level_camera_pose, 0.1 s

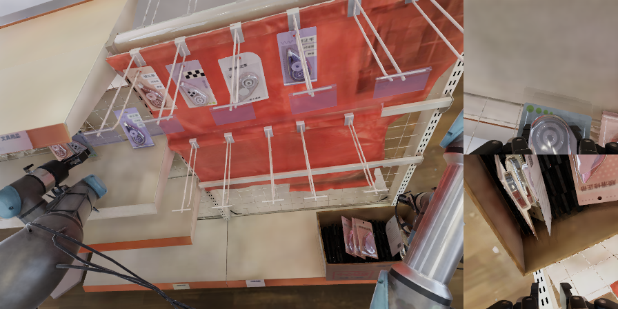R 435 1143 498, 5 90 44, -89 -16 42, 26. L -727 626 591, 3 48 87, -98 17 -6, 45. Camera 1478, -21 78 60, 97 26 0
R609786374505590544411484542026 L318657398503548587402517494045

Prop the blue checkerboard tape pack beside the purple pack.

R602803369506587550402495521026 L318657398503548587402517494026
